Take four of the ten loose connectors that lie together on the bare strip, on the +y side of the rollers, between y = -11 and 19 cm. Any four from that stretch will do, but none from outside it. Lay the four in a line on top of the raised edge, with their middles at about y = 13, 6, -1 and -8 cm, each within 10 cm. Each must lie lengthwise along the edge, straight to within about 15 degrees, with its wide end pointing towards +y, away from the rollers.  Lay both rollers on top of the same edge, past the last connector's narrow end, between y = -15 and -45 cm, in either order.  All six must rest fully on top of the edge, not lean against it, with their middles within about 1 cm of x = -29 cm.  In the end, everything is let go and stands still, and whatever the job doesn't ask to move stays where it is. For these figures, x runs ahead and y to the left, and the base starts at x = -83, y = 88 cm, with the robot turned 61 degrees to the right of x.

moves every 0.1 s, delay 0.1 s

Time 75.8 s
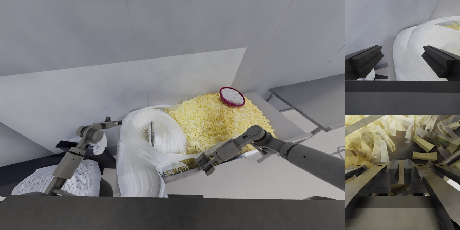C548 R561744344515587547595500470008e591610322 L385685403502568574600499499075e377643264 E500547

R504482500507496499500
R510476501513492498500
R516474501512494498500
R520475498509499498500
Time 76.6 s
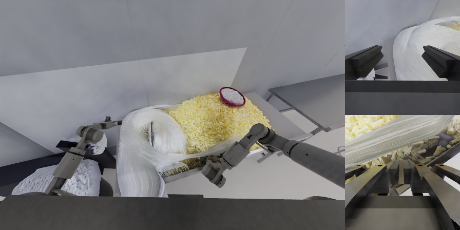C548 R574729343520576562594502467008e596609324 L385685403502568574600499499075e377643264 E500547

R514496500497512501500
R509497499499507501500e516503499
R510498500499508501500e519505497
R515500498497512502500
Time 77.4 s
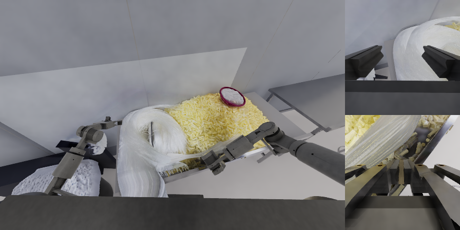C548 R584727343534581548579502439008e606608325 L385685403502568574600499499075e377643264 E500547

R508501500499507501500e518507494
R510502499499507501500
R513502500499510502500
R514502500499511501500
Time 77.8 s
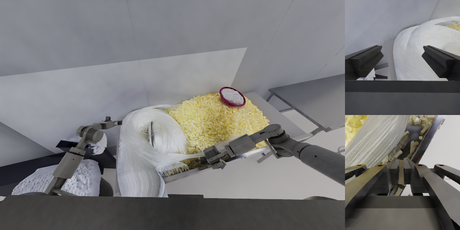C548 R589728343539583541569503428008e612610324 L385685403502568574600499499075e377643264 E500547

R510502501499508500500
R509503500499507501500e513507493
R511503500499509502500e516508491
R513503499500509501500
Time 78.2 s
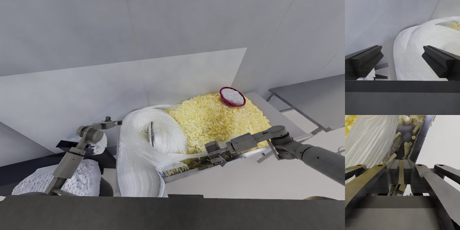C548 R594729343542584534559503419008e616611323 L385685403502568574600499499075e377643264 E500547

R511503500500508501500
R506502500499505501500
R506502500499505501500
R507502500500506501500e509507492
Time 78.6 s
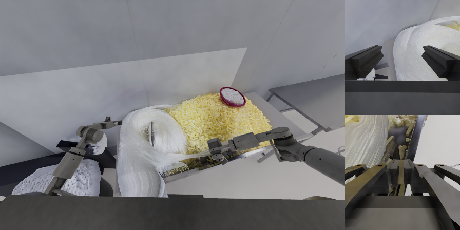C548 R597730343544585529551503414008e619612321 L385685403502568574600499499075e377643264 E500547

R508502501500506501500e510508490
R508503499499506500500
R506502499499505500500
R505502500500504501500
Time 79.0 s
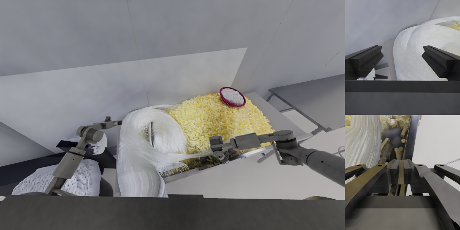C548 R601731344546585525543503410008e622614319 L385685403502568574600499499075e377643264 E500547

R505502500500504501500e507505494
R504502499500504501500e505506493
R503502499500504501500
R503503500500503500500
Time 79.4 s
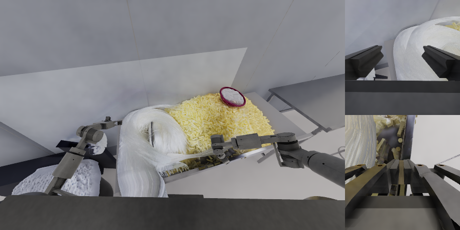C548 R602732343546586522538503408008e623615317 L385685403502568574600499499075e377643264 E500547

R502502501500503500500
R501502499
R502502499500503501500e503505494
R502502500500503501500e503505493
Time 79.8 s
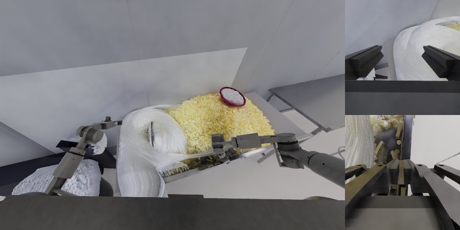C548 R604733344546586520534504406008e624616317 L385685403502568574600499499075e377643264 E500547

R502503500500503500500
R502503500500503500500
R502502499499503501500
R503502500499503501500
